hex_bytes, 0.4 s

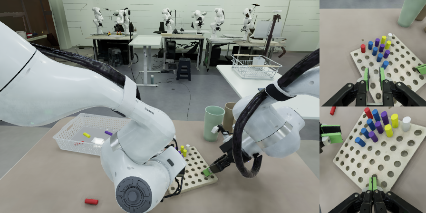R 182 534 478, -65 76 7, 53 38 76, 0. L 38 500 482, 24 57 78, 97 -12 -21, 24. Camera 565, 1 48 88, 100 -1 0

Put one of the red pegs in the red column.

800800800800800800FED81553174C93741C545B8D
